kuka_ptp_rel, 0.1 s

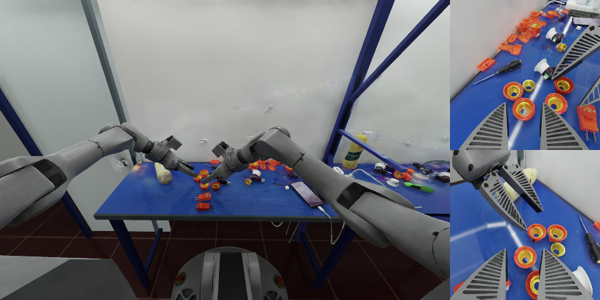R joints -41 -20 -45 -93 22 -63 30, 361 110 74, 35 61 -71, 87 -49 0, 55. L joints 33 47 48 -66 -23 25 -62, 416 190 69, 32 -62 -72, -89 -46 0, 55. Base. Camera -240 26 569, 87 1 -50, 2 -100 1

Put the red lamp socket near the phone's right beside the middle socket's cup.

R: PTP_REL {A1 0.00, A2 -1.87, A3 1.59, A4 -3.82, A5 1.02, A6 -2.78, A7 0.50}
R: GRIP(56.5)
L: PTP_REL {A1 -0.04, A2 2.54, A3 -0.91, A4 -2.50, A5 -0.75, A6 1.23, A7 -1.22}
L: GRIP(56.3)
